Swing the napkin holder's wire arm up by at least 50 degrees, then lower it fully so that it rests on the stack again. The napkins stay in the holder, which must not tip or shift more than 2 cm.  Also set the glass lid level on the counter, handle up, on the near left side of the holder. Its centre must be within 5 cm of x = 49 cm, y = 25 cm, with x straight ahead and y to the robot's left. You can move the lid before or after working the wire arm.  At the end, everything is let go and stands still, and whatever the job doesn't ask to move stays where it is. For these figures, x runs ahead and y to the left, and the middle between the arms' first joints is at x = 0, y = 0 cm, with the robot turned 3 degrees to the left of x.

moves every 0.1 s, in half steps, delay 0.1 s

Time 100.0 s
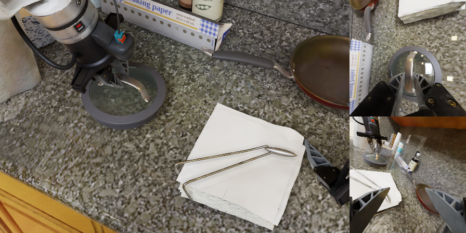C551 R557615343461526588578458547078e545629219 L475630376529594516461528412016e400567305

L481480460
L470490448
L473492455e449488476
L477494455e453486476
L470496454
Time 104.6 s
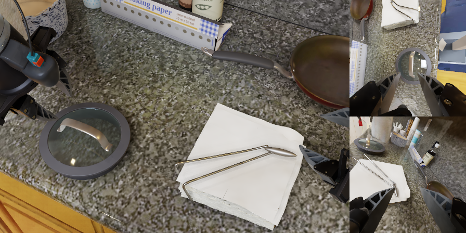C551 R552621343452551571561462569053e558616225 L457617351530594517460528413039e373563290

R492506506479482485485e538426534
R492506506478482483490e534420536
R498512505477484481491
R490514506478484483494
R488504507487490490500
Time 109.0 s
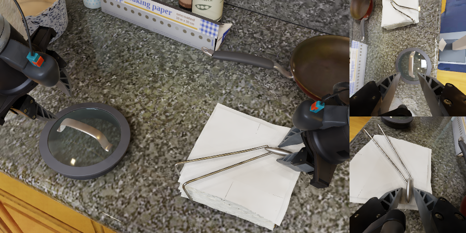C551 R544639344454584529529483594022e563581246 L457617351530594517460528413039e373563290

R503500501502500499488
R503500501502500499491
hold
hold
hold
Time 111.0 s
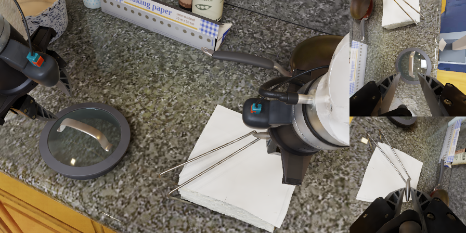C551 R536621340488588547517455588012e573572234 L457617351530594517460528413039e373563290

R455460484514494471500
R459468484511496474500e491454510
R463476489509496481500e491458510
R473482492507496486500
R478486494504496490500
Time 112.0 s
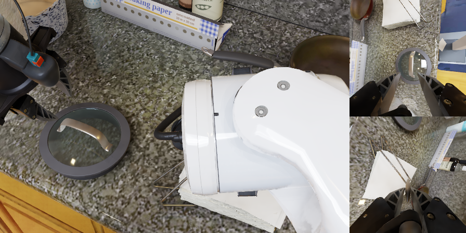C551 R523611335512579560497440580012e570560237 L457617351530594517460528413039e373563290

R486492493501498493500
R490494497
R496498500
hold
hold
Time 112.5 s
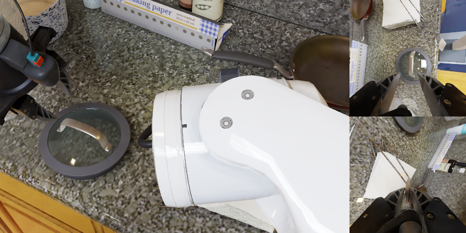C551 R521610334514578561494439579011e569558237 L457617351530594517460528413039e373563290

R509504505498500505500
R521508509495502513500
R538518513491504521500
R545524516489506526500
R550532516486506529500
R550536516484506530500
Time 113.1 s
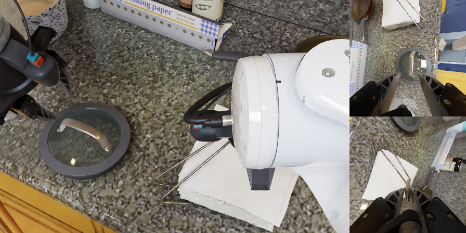C551 R527613337502583555503445583011e572563234 L457617351530594517460528413039e373563290

R547540515484506530500
R545542516484506530500
R540546514484506530500
R538548513484506530500
R531552511484504528500
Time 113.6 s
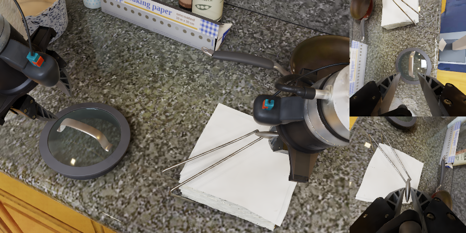C551 R538623341480588544519459589012e573570234 L457617351530594517460528413039e373563290

R523550510485502526500
R513534505490502517500
R508528503493502514500
R504524505493500514500
R504526505493500514500
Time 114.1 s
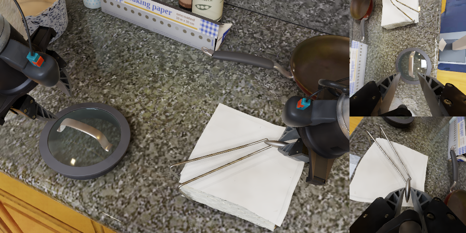C551 R543632343465587536526472592012e570574238 L457617351530594517460528413039e373563290

R503520503494500511500
R500512500494502507500e492492512
R498510501496500506500e493490509
R502510504498498505500
R503512503497500508500
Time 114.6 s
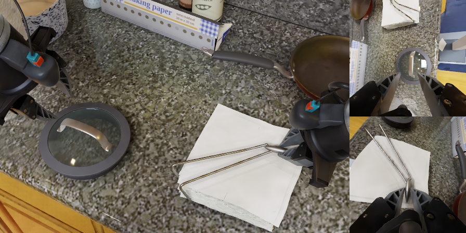C551 R544636344459585532528478594012e567575242 L457617351530594517460528413039e373563290

R501514502495502509500
R500512500496502506500
R498506501
hold
hold
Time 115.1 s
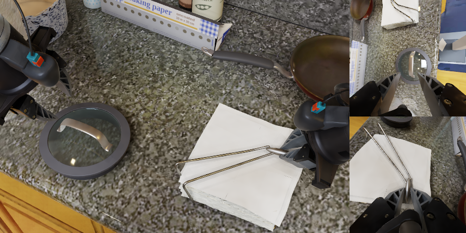C551 R545639344456584531529481594011e565576244 L457617351530594517460528413039e373563290

hold
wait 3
R497498499500498500517
R498498501500500500517
R501500502500500500510
hold
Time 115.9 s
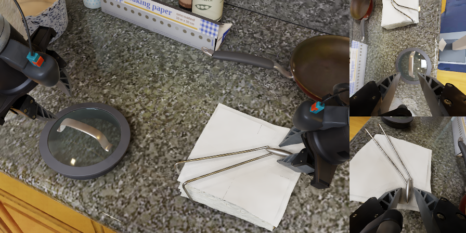C551 R544639344455584530529482594026e564576245 L457617351530594517460528413039e373563290

hold
hold
hold
R502484499
R504470498
R511448495
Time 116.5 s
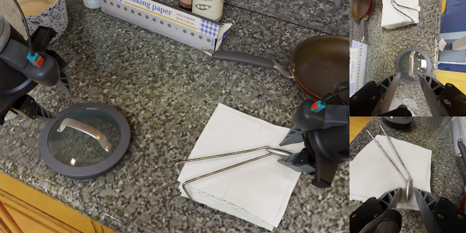C551 R544637344455584530528482594027e564575245 L457617351530594517460528413039e373563290

R518434491
R520436492
R520446492
R513470495
R508488499e503486497
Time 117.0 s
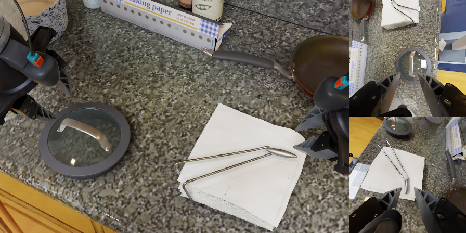C551 R547624342455584530528482594027e566570244 L457617351530594517460528413039e373563290

hold
R506500500
hold
hold
hold
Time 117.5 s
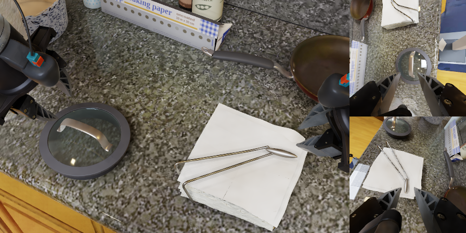C551 R548623341455584530529482594027e566568243 L457617351530594517460528413039e373563290

hold
hold
hold
hold
hold
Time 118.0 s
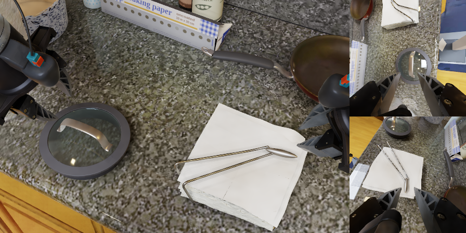C551 R548623341455584530529482594027e566568243 L457617351530594517460528413039e373563290

hold
hold
hold
hold
hold
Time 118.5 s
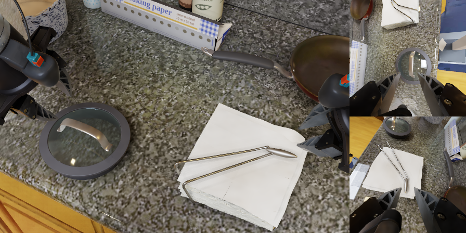C551 R548623341455584530529482594027e566568243 L457617351530594517460528413039e373563290

done
